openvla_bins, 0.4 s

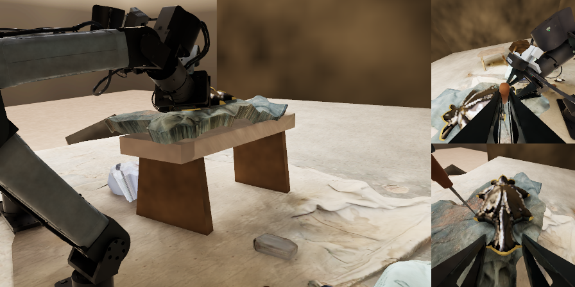R -49 -83 779, 21 24 95, 98 -6 -20, 57. L -111 -181 806, 86 24 -44, -50 35 -79, 13. Camera 415, 0 -97 -24

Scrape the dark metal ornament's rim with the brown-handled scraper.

128 128 128 128 128 129 42 128 128 128 128 128 128 0
